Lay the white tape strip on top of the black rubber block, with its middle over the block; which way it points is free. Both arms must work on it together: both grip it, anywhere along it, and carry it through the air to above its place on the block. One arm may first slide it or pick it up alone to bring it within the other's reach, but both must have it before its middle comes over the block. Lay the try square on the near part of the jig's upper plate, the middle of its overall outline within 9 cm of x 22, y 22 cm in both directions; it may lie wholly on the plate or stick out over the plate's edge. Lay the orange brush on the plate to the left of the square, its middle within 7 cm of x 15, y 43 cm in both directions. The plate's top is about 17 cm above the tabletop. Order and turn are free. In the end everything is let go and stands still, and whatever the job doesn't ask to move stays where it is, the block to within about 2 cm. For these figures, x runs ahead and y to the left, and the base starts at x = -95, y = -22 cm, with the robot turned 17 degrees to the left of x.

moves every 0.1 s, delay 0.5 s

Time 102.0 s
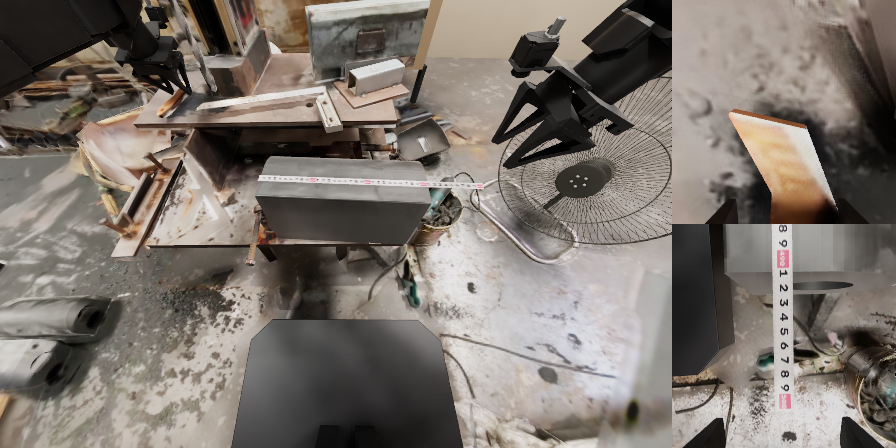C560 R561555313465594502506500600049e636500265 L410570383501597525600500494041e397511293

hold
hold
L500500500500499500514
L500499500500499500514
L501495500500500500513
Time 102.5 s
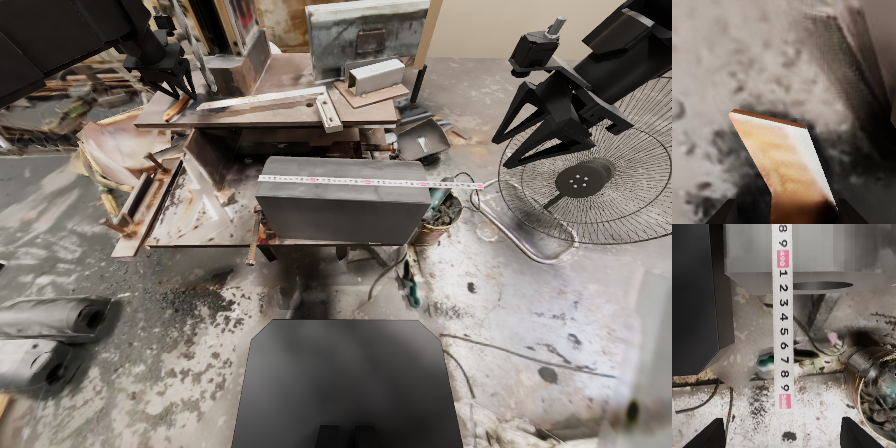C560 R561555313465594502506500600049e636500265 L411572382501597524600500494041e398512294

L501490500
L499479495
L498470490
L496466481
L489471474
L488481471e475485471
L496486482e486486482
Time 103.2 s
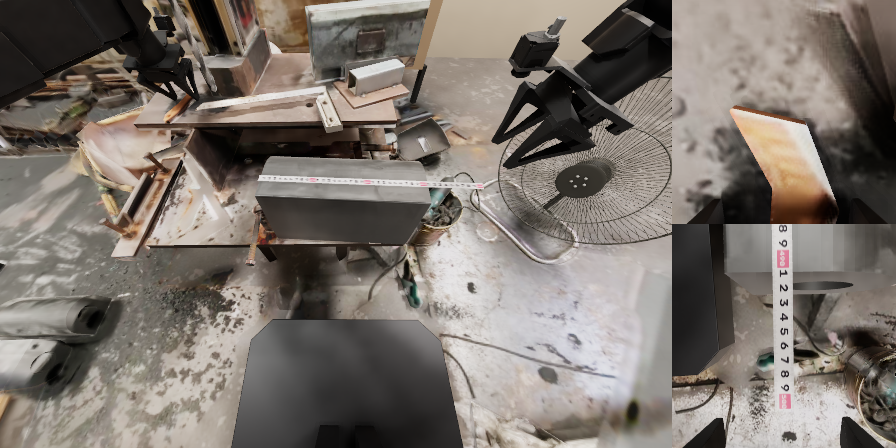C560 R561555313465594502506500600049e636500265 L411572382501598522600500495052e396511293

L498485487502502501500
L498487487
L495489484
L494488487
L497489489
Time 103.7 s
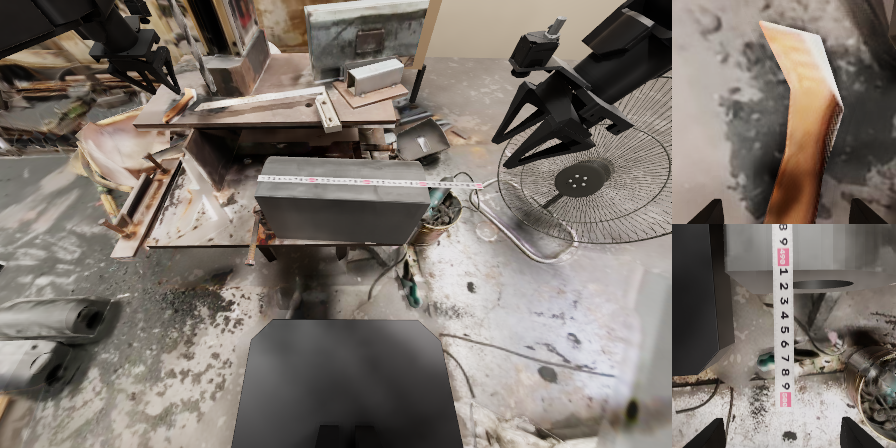C560 R561555313465594502506500600049e636500265 L407563372501598522600500495052e389506285

L498489490e495487490
L497490490e495486490
L493488491
L494491491
L496494492
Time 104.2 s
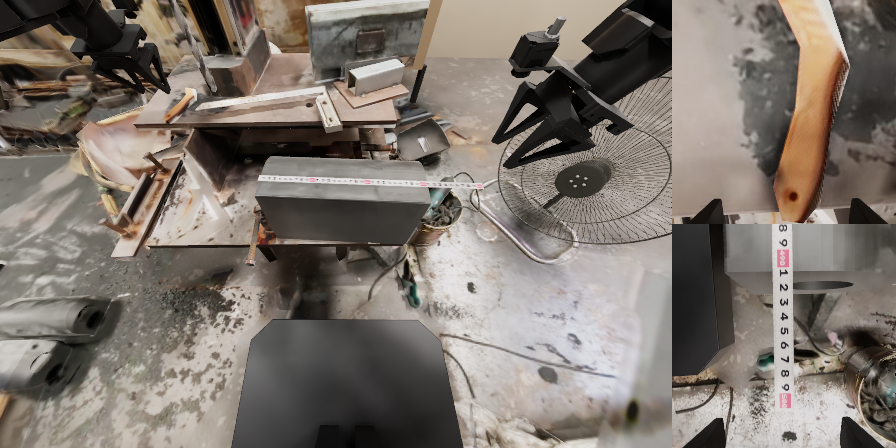C560 R561555313465594502506500600049e636500265 L407560368502597523600500495052e386504281

L498493495
L499493497
L498493498
L498493498
L498495498
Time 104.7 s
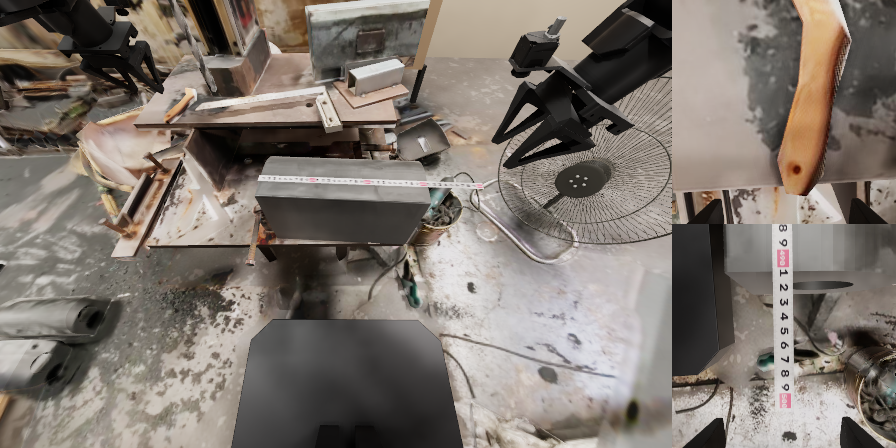C560 R561555313465594502506500600049e636500265 L405559365502597522600499495052e385501278

L499498499
hold
hold
hold
hold
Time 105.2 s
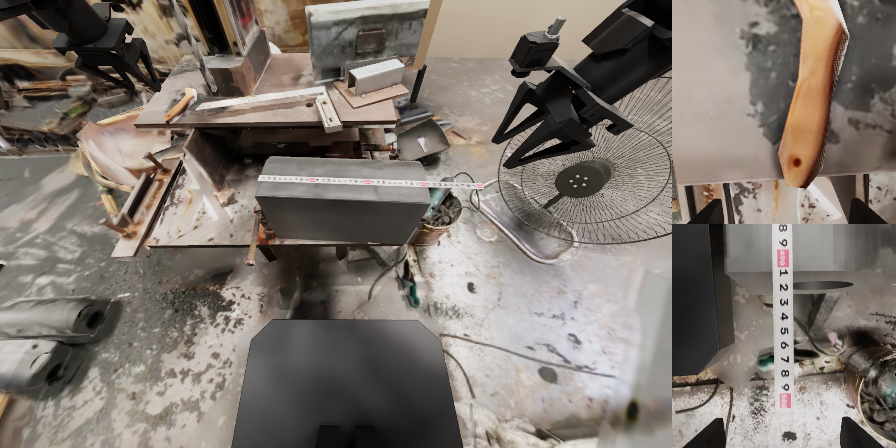C560 R561555313465594502506500600049e636500265 L405557364502597523600499494052e384501277

hold
hold
hold
hold
hold
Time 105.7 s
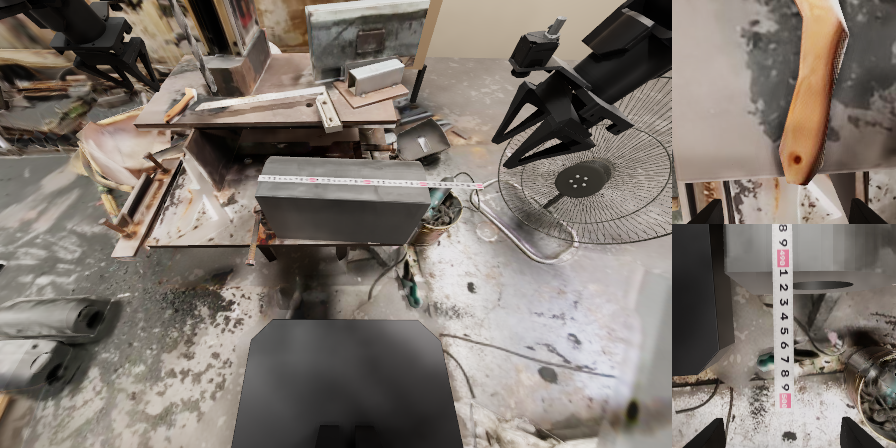C560 R561555313465594502506500600049e636500265 L405557364502597524600499494052e384500277

hold
hold
hold
hold
hold
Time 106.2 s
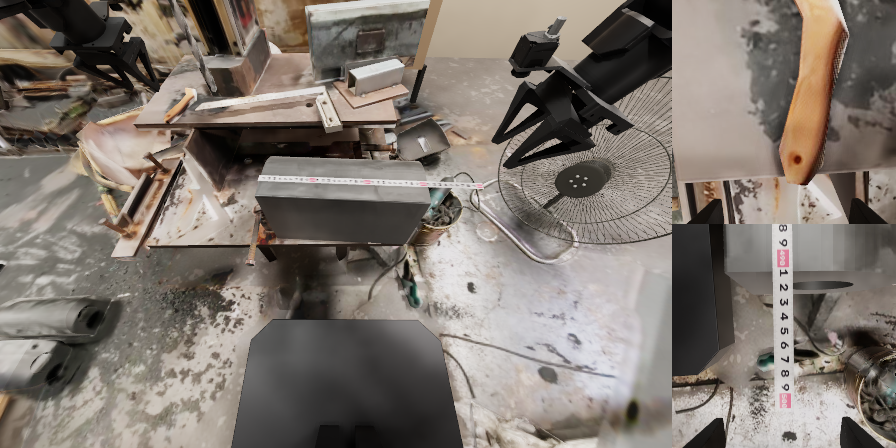C560 R561555313465594502506500600049e636500265 L405557364502597524600499494052e384500277

done
